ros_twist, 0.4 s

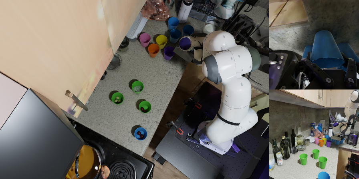R 414 -443 67, -2 -58 -82, 100 -4 0, 78. Camera 285 389 1424, 17 -22 -96, -79 -61 0

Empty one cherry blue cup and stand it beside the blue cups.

twist: {linear: {x: 0.000, y: 0.000, z: 0.000}, angular: {x: 0.00, y: 0.00, z: 0.00}}
gripper: {position: 0.038}
